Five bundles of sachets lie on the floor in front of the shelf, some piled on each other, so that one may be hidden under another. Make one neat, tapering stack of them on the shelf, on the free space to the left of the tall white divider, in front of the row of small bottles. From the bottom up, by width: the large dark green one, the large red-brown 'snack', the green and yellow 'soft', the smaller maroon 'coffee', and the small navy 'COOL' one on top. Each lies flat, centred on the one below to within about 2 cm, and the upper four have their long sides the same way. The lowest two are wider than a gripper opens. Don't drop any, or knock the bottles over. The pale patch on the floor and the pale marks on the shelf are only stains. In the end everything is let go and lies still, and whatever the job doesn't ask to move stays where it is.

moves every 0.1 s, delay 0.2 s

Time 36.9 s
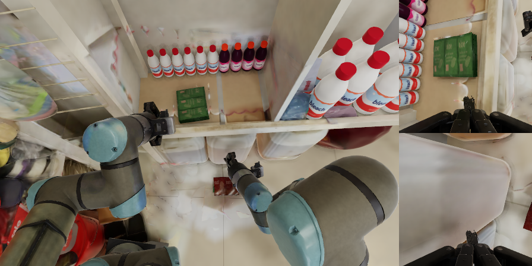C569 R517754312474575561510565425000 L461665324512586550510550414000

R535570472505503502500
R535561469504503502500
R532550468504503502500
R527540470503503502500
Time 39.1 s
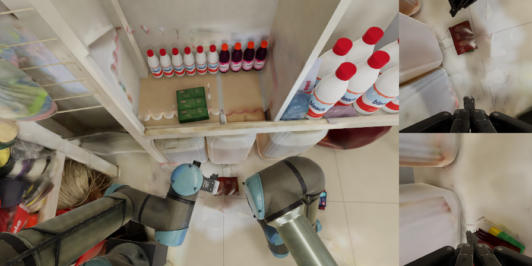C569 R537788294475568569503572431000 L480718285494599516468513406000

hold
hold
L501502501
L503505506501499500500
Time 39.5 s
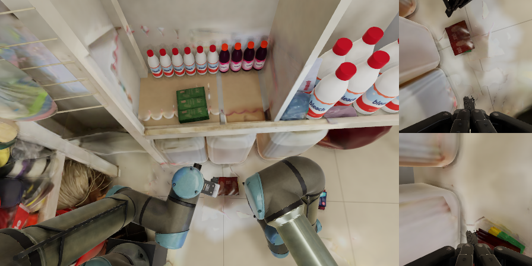C569 R537788294475568569503572431000 L480718285495599516467513406000

L507511513502498499500
L510517520503497498500
L513524524504496498500
L515530527505495497500
L517537527505494497500
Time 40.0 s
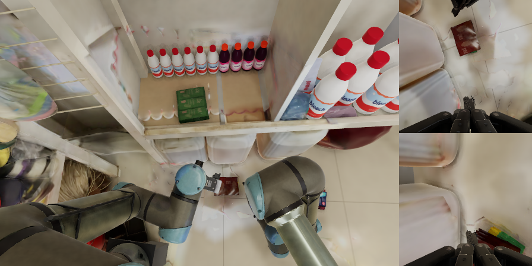C569 R537788294475568569503572431000 L484725292496598520472518406000

L517544526505494496500
L517551523506494495500
L515556518507494495500
L514559512507493495500
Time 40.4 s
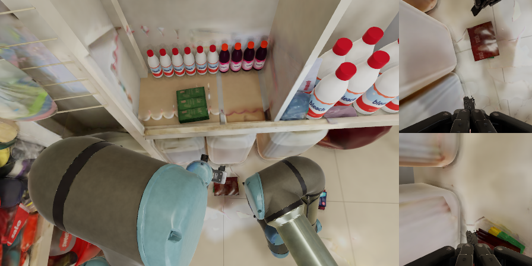C569 R537788294475568569503572431000 L489738301499597526479525406000

L511560505506493495500
L508561498506494494500
L505560491505494494500
L502556485505494494500
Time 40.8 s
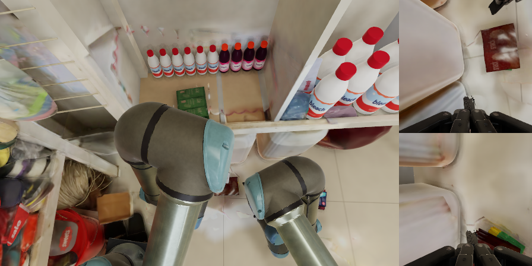C569 R537788294475568569503572431000 L494762303504594535490535407000

L499551481505494495500
L497545478505496495500
L496538477504496496500
L496530479503497496500
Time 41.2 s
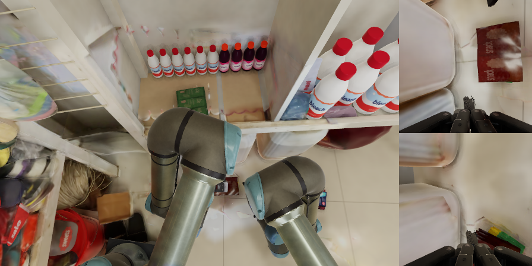C569 R537788294475568569503572431000 L494779298507591541498541409000

L497522483502497497500
L497513489
L499505495
hold
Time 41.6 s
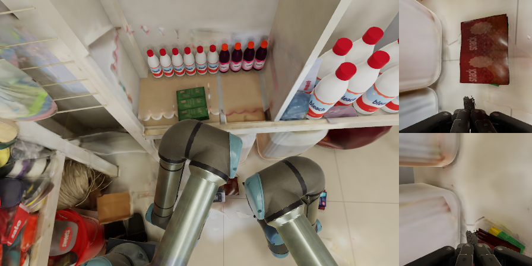C569 R537788294475568569503572431000 L492787291509589544503544410000

hold
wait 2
R499506500501500501500 L501506501
R498512500 L502512502
R498516500502499501500 L503517502499501499500
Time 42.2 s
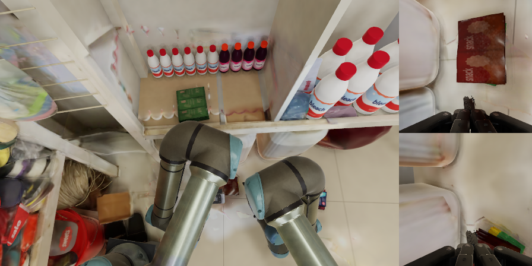C569 R537788294475568569503572431000 L492788291509589544503544410000

R498514500 L502515502
R497514499 L502515501
R497514500 L502515500
R497516499 L502517499
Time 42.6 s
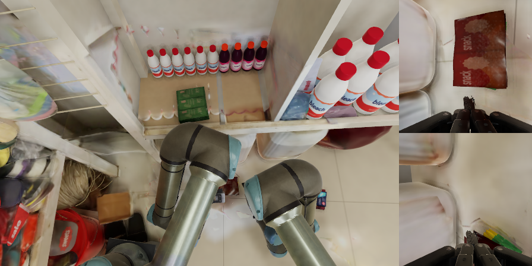C569 R536794294474566570502573432000 L493793292511590543503543410000

R497516499501500501500 L502516499
R497515499 L502516500
R497515499 L502516500
R498512500 L501514499
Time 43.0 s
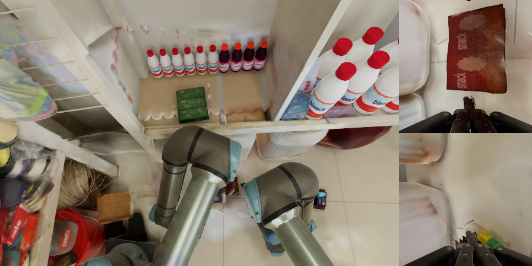C569 R535800294474565571502574433000 L494800292511590543503543410000

R498511500 L501511499
R496505500 L503506499
R493503499 L506503500
R492500499 L507500499
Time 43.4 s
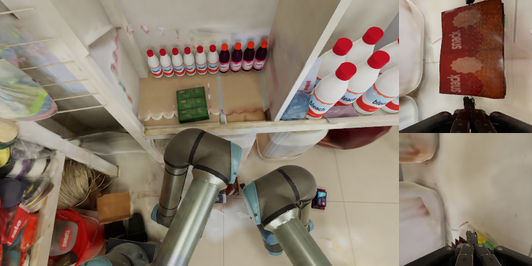C569 R534803294474565571502574433000 L495803292511590543503543410000

R491499500 L508499501
R493497501 L506498501
R494496501 L505498501
R495489501 L504491501
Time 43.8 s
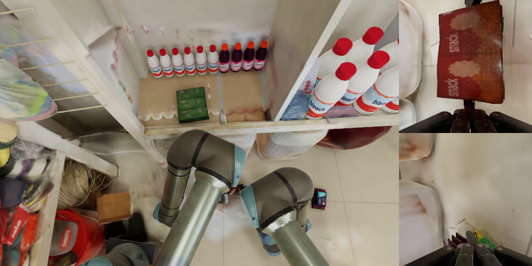C569 R533804293475566571502574432000 L497803292509590543503543410000

R494484501 L503486501
R493471504 L501473504
R491462507 L500464507
R489457512 L498459512
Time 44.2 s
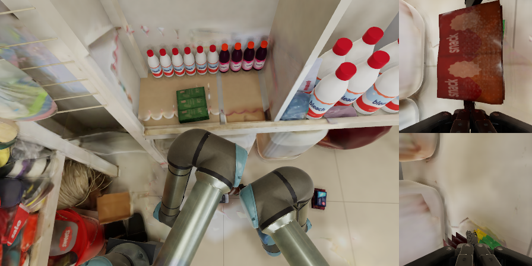C569 R532798294475566571502573432000 L496797292509590543503543410000

R488459514 L496461515
R490474510 L498476511
R493487504 L501489505
R495498500 L504500500
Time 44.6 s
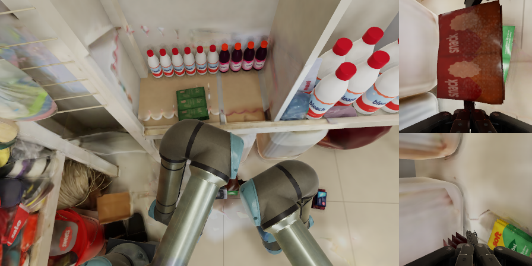C569 R530786298475566571502574432000 L494786296509590543503543410000

R495498500 L504500500
R495498500 L503500500
R495498500 L503499500
R495498500 L503499500
R495498500 L503499500
R496487499 L502489500
R497476499 L501478500
R496455500 L501457500
R495443501 L501445501
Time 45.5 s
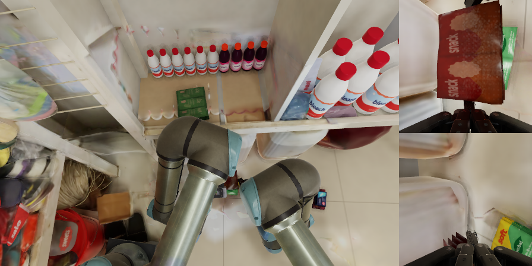C569 R530781298475566571502573432000 L494781296510590543503543410000

R494433503 L499435502
R493432504 L498434504
R492431505 L497433506
R491432505 L496433507
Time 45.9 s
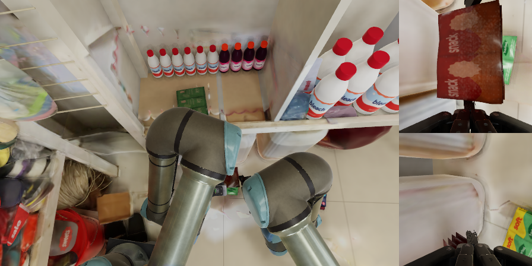C569 R529759299474566571502573432000 L493758297510590543503543410000

R490432506 L495434507
R489432506 L494433507
R488431505 L493434507
R487431505500500500500 L492433507
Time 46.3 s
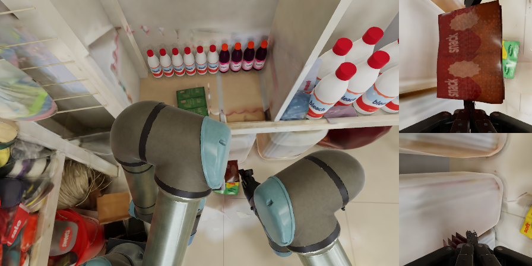C569 R527738301475566571502573432000 L491738299510590543503543410000

R485432504 L491434506500501499500
R484432504 L490434505
R482433503 L488434505
R481433503 L486434504
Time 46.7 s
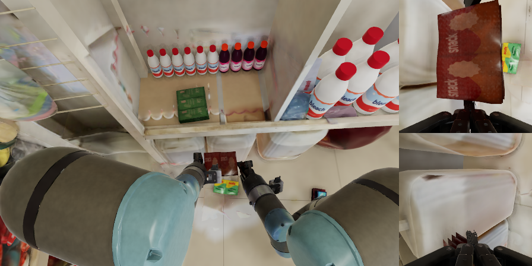C569 R523711303475566571502573432000 L486711301510590542502542409000

R478434505 L483435507
R476434509 L481437509501500500500
R475443516501497501500 L481446515501498500500
R476452520501496501500 L481454518
